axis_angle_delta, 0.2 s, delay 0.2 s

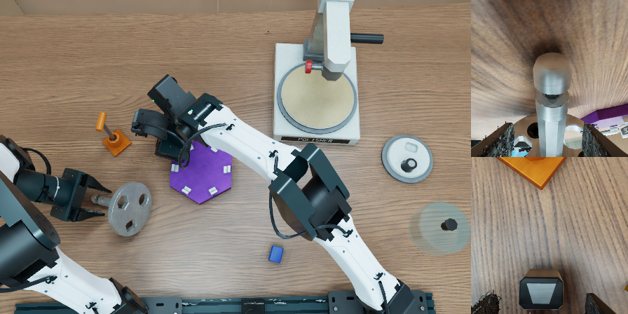R 370 192 33, 9 46 -88, 98 -18 1, 53. L 233 324 43, -4 -64 -77, 94 -28 18, 43. Camera 26 45 903, 33 -1 -94, -3 -100 1

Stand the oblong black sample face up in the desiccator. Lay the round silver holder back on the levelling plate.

right position: 0.1 1.4 -0.6; rotation: 0.85 -0.01 -0.53 1.7; gripper: 5.4
left position: 0.1 -1.1 -1.0; rotation: -0.96 0.10 0.25 1.0; gripper: 4.4
